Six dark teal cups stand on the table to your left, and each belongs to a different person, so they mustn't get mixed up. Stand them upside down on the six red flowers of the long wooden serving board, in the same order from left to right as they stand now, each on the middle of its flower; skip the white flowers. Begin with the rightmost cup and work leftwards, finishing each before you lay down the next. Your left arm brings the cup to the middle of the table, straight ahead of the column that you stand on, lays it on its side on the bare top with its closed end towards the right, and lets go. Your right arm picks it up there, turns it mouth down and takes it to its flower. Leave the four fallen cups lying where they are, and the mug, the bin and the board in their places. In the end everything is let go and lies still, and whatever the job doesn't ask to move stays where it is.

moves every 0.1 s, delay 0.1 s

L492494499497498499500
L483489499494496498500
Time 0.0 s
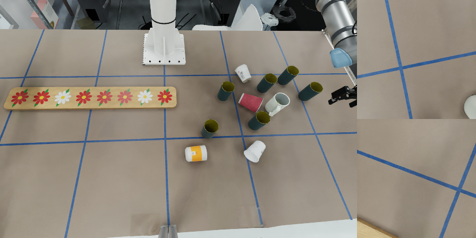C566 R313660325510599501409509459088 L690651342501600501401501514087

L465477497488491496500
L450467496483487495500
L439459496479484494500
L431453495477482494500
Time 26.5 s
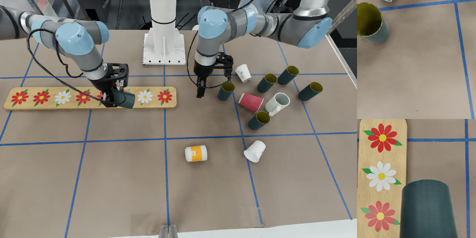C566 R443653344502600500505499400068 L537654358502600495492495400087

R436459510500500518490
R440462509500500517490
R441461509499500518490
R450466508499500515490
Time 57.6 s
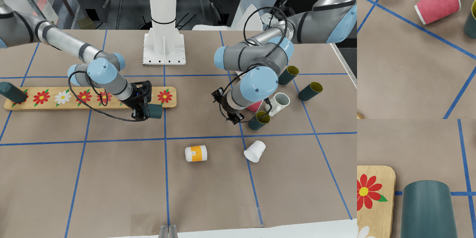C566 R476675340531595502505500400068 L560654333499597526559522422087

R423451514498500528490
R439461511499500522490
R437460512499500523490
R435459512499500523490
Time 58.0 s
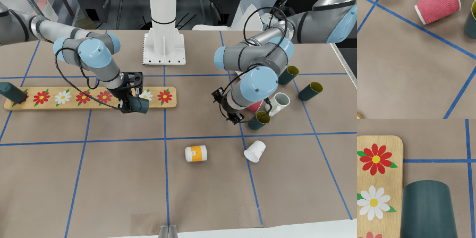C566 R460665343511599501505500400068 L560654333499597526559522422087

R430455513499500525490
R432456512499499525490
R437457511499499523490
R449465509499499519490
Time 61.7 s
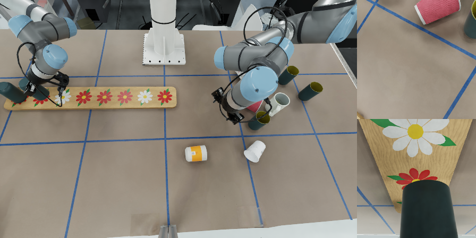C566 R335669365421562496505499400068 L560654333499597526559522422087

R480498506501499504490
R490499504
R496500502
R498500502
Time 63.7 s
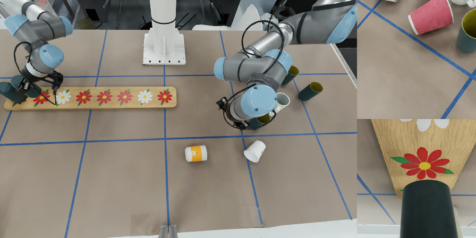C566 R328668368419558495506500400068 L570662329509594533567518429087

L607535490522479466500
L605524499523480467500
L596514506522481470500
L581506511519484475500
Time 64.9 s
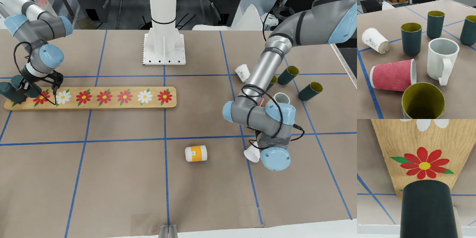C566 R328668368419558495506500400068 L612672329534567566589500455087

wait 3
R500505500 L503504502
R500509500 L505509505
R500513500 L507513508
R500516501 L508517512
R500518501 L508519514
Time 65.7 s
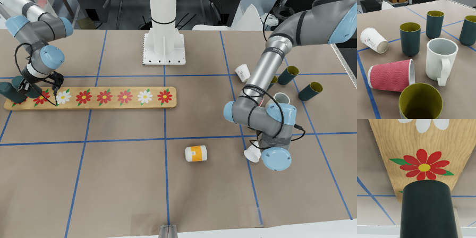C566 R328669367418558495506500400068 L614673329534567566589500455087

R500518501 L507520516
R500519501 L508520516
R500519501 L508520517
R500519501 L508519518
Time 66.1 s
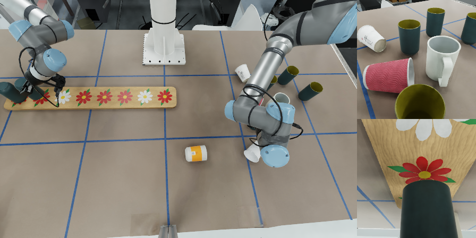C566 R328674367418558495506500400068 L616678333534567566589499455087

R500519501 L507519518
R500517501 L507519518
R500515501 L507519518
R500512501 L506516516
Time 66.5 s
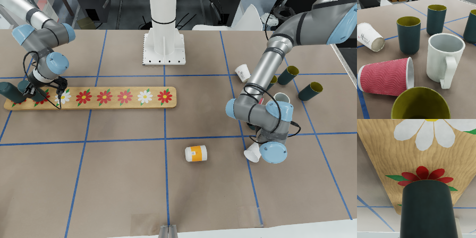C566 R328678368418558495506500400068 L618681336534567566589499455087

R500509501 L505514514
R501506501500500500521 L503510510500500501460
R501504501500500500521 L502507507500500501460
R501502501500500500521 L501504505500500501460
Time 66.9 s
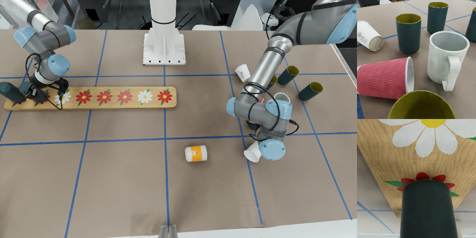C566 R328680368418558495506500400068 L619684339534567566589500455087

R501501501500500500521 L500503503
R500501501500500500520 L500502503500500500460
R500501500500500500505 L500502502500500500460
L500502502500500500460
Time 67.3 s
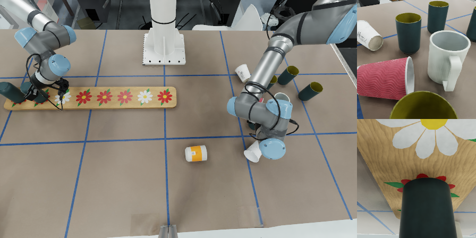C566 R328680368418558495506500400088 L620685339533567566589500455069

L500502502500500500460
L499502502
L499502502
L499502502
L500502502
L500502502
R509493501 L499496502
R518487502 L498489502499501502490
R536475502500500498500 L491477501496504506490
R551464501500500496500 L485466500493507511490
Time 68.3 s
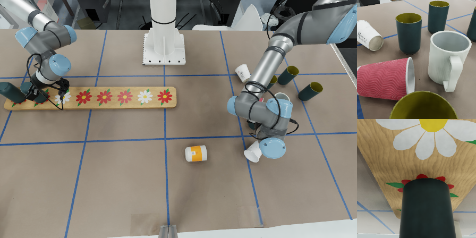C566 R330679368418558495506500400088 L619684340533567566589500455069

R555462499500500493500 L477462499490510516490
R555463497500500490500 L471463498487512520490
R549466495501500487500 L466466499485514523490
R545469494501500485500 L463469498484515525490
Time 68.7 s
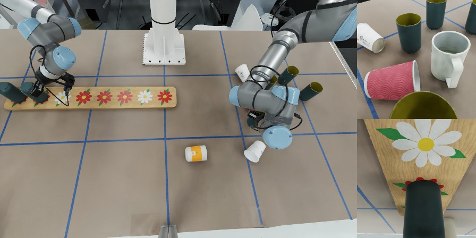C566 R342671368421562495506500400088 L614676340529576558585507448069

R543471493501500483500 L461471498484515526490
R541472492501500482500 L460471498484515526490
R541473491501500481500 L459472499484515526490
R541473491501500481500 L459472499483516526490
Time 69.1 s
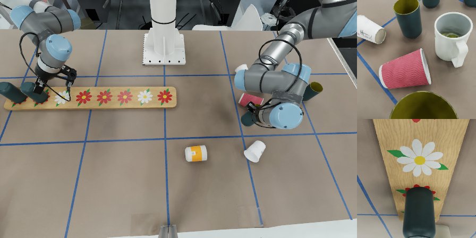C566 R352664366430572496506500400088 L605670339518588544576516437069

R541473491501500481500 L459472499483516526490
R541473491501500481500 L459472499483516526490
R540473491501500481500 L459472499483516525490
R540473491501500481500 L459471499483515525490
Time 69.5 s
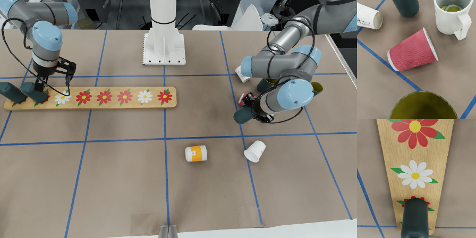C566 R362658364442582497506500400088 L595663339503595530562521425069

R540473491501500481500 L459471498483515525490
R540473491500500481500 L459472498484515525490
R537475492500500483500 L463474499485514523490
R534478492500500485500 L466476499486513521490
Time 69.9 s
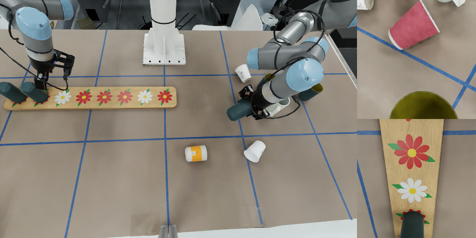C566 R372652362456590498506500400088 L585657338486598517548521415069

R527482494500500488500 L473480500489510517490
R521486495500500490500 L479484500491508514490
R514490497500500493500 L487489500494505509490
R508493498500500496500 L492493500497503506490
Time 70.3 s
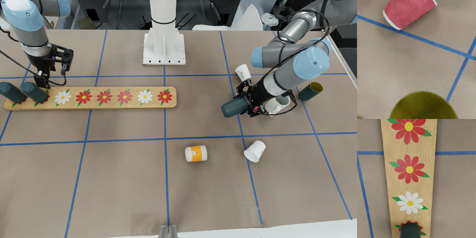C566 R379648360466594498506500400088 L578652338472596509537519409069

R505496499 L496496499498502503490
R502497500 L498498499
R501498500
hold
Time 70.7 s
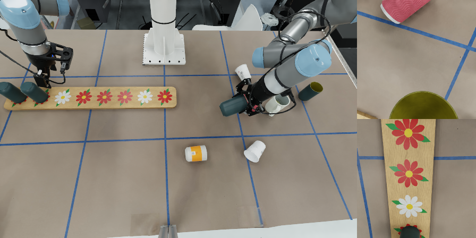C566 R380647360468595498506500400088 L576651338469595508534518408069

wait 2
L499502498
L493506495499501501490
L482514491497503502490
L468523486496505503490
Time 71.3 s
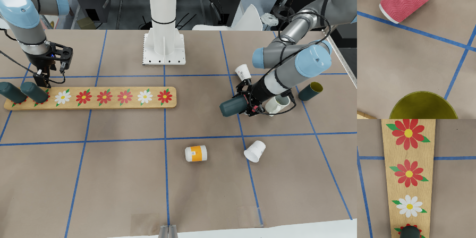C566 R380646360468595498506500400088 L576651337469595507533518407069

L453532482494507505490
L439540480492509506490
L426546480491510508490
L415551482490510510490
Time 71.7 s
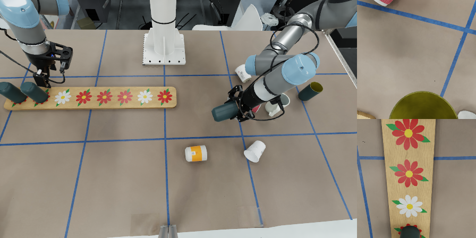C566 R380646360468595498506500400088 L567658333466594504528515405069

L406553487490511512490
L399553493490510515490
L396551500490510516490
L395547507491509517490
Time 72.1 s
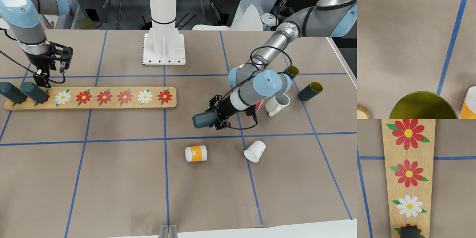C566 R380646360468595498506500400088 L546671329458591500518508402069

L398542514492509518490
L403536519493508518490
L412530523494507517490
L423523524496505515490
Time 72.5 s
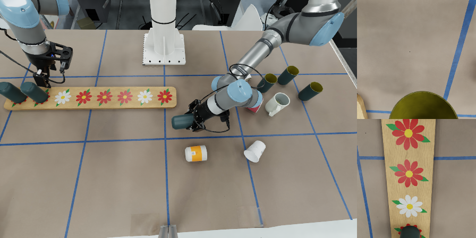C566 R380646360468595498506500400088 L522682331445584497510503401069

L437517522497504513490
L453512518498503510490
L469507513499502507490
L481504508499501504490
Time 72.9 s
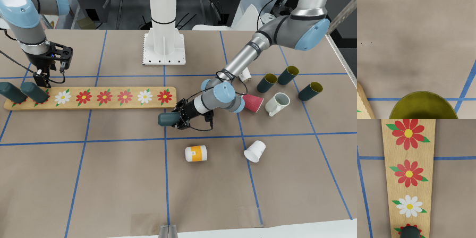C566 R380646360468595498506500400088 L505687336435576496506500400069

L489502505
L493500503
L495500502
L496500502
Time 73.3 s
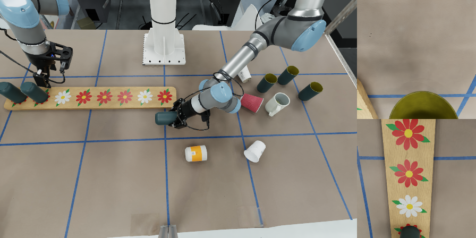C566 R380646360468595498506500400088 L504687337434575496506500400069

L497500502
L497500502
L497499502
L498499502
L498499501
L498499501
L498499501
L498499501
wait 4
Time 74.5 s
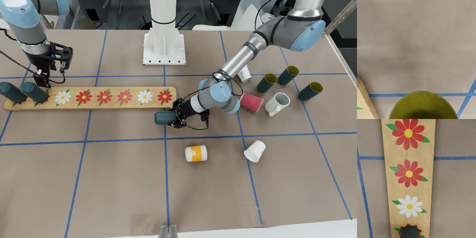C566 R380646360468595498506500400088 L503687337434575496506500400069

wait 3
L501506499
L501512499
L501518499
L502522500
L501521500
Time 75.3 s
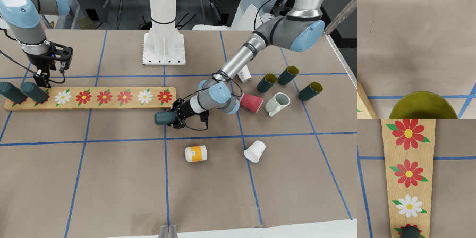C566 R380646360468595498506500400088 L503689337434575496506500400069

L501519500
L501515500
L501512500
L501508500500500500519
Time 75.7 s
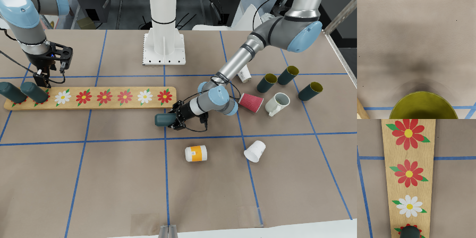C566 R380646360468595498506500400088 L503694337434575496506500400069

L501505500500500500519
L501503500500500500519
L501502500500500500519
L501502500500500500518
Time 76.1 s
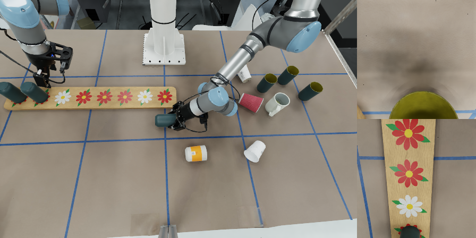C566 R380646360468595498506500400088 L503695337434575496506500400077

hold
hold
hold
hold
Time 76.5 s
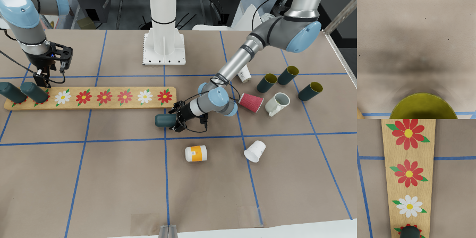C566 R380646360468595498506500400088 L503695337434575496506500400088

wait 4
L507490500
L515481501
L532465504500501498500
L548451506499502496500
L560444515496505491500
L568441523493508485500
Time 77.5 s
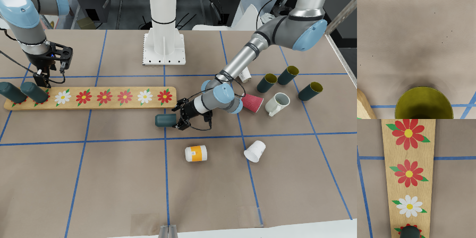C566 R380646360468595498506500400088 L509688338435576497505500400088

L555454521493507487500
L558455526491509484500
L561455530490511481500
L567451534489513478500
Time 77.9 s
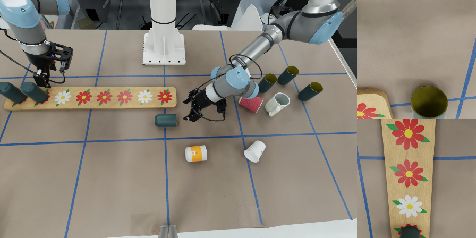C566 R380646360468595498506500400088 L523676343444583496498494400088

L554461528491510482500
L558458531490511481500
L560456532490511480500
L566452536488513477500
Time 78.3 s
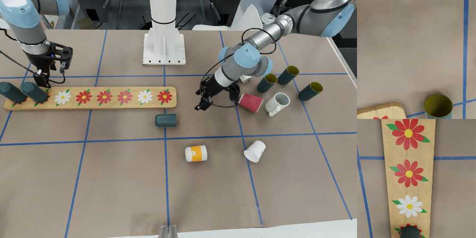C566 R380646360468595498506500400088 L536666351457590493487487402088

L554461528491510482500
L557459530490511480500
L560457532490512479500
L565453536489513477500
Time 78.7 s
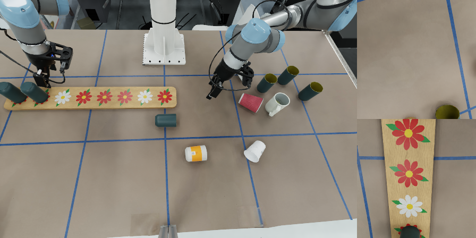C566 R380646360468595498506500400088 L550656358472595489476481405088

L553462529491510482500
L555460531490511481500
L552462529491510482500
L552461529491511482500
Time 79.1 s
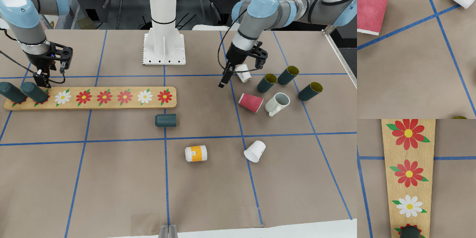C566 R380646360468595498506500400088 L563646366487598482463479409088

L545467525492509484500
L538472520494508487500
L526481514496505491500
L516488509497503495500
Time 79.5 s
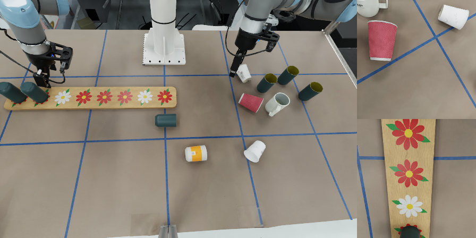C566 R380646360468595498506500400088 L575637372499597476453478414088

L509494505499502497500
L505497502
L503499501
L502499501
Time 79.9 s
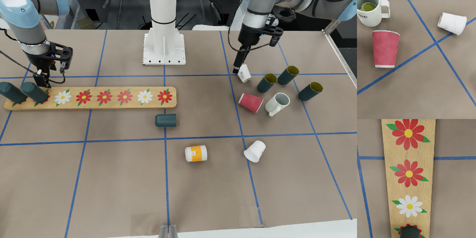C566 R380646360468595498506500400088 L577636373501597475451479415088

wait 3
R503502498
R509506494500500498500
R520512487499500495500
R534520480498500492500
R549527472496501488500
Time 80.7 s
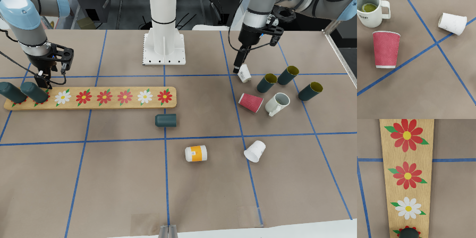C566 R382648359470595498506499400088 L577636374501597475451479416088

R563534465495501485500
R576539460495501482500
R587542458495501479500
R597544457496500477500
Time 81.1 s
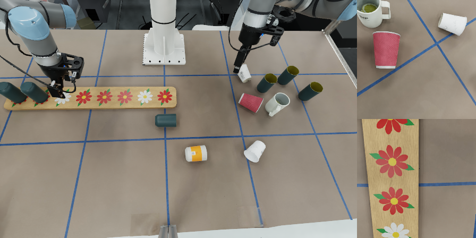C566 R396655351481598494505495400088 L577636374502597475451479416088

R604544458497500475500
R610543461498500473500
R613541465499500472500
R615538470500500471500
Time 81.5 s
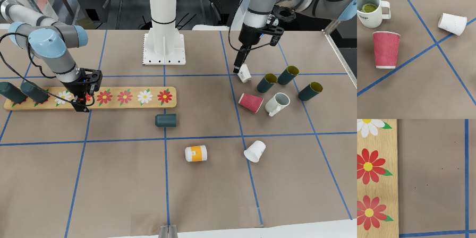C566 R420666341501600491503491400088 L577636374502597475451479416088

R614534476501499471500
R610530483502498472500
R605525489504498473500
R599521495505497474500
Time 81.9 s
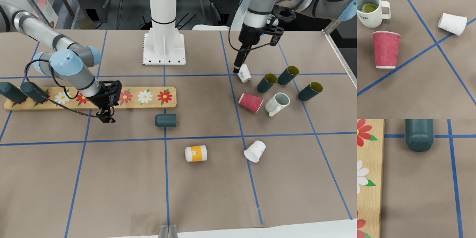C566 R447674334525597492501491400088 L577636374502597475451479416088

R591517501505497475500
R582513505506496477500
R572509508506496480500
R562506510506496482500
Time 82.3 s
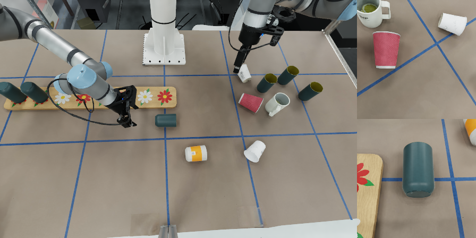C566 R469679334544590496502495400088 L577636374502597475451479416088

R551504510505497485500
R540503509504497488500
R528502508503498491500
R518501505502498495500
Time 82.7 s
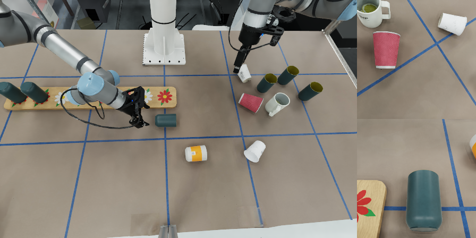C566 R482680336556583501504499400088 L577636374502597475451479416088

R511501504501499497500
R506500502
R503500502
R502500501
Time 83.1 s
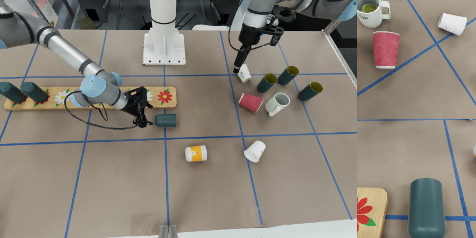C566 R485680337558581503505500400088 L577636374501597475451479416088

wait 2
R504504500
R508509499500501500500
R511513499
R513515498
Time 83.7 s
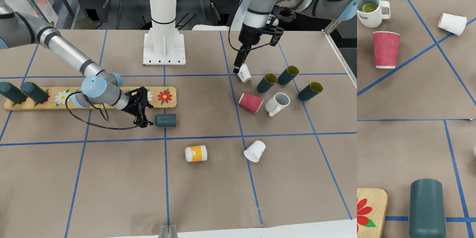C566 R486681337559581503505500400088 L577636374501597475451479416088

R514517498500502500500
R514517498
R514518499
R514518499
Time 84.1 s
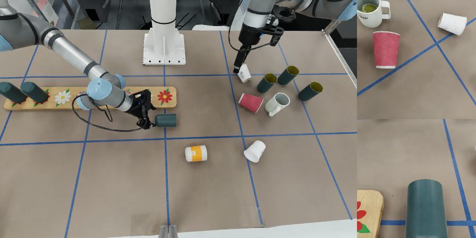C566 R489685336558581502504500400088 L577636374501597475451479416088

R514518500
R514518500
R514518500
R514518500
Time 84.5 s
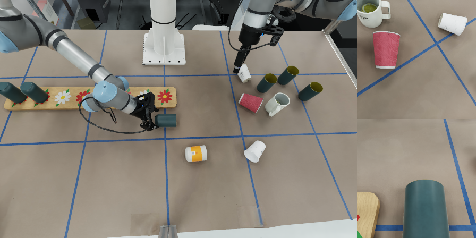C566 R493690336558581502503500400088 L577636374501597475451479416088

R514518501
R514518501
R512516501
R510513500
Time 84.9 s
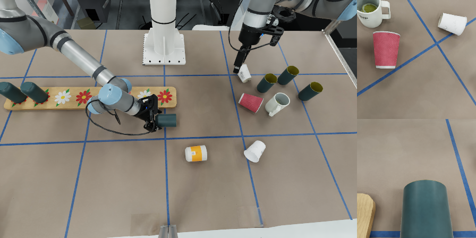C566 R496694336558581502503500400088 L577636374501597475451479416088

R507509500500500500460
R505505500500500500460
R503503500500500500460
R502501500
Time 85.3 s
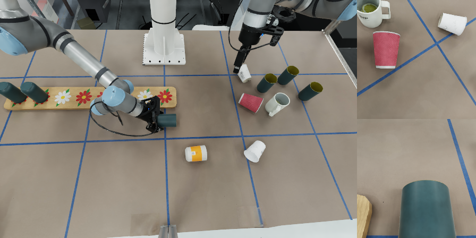C566 R498696336558581502503500400083 L577636374501597475451479416088

R501501500500500500460
R501500500500500500460
R501500501500500500460
R501500501500500500460
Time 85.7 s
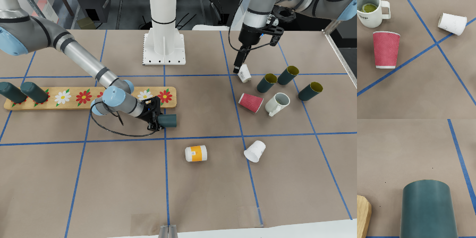C566 R498696336558581502503500400068 L577636374501597475451479416088

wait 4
R498489501500500501490
R496478502500500503490
R480463506500500511490
R463452509500500518490
